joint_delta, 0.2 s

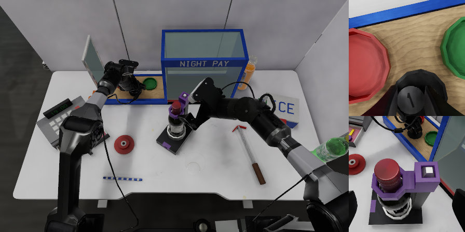R joints 27 91 -70 36 36 -52, 351 -48 253, 42 63 -65, 83 -56 -1, 99. L joints -13 141 -122 1 55 -1, 557 196 48, 32 -6 -94, -19 -98 -1, 27. Camera -4 -9 855, 47 2 -88, 2 -100 -1

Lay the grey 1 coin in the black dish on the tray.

R500500500500500500501 L496499500494495504494
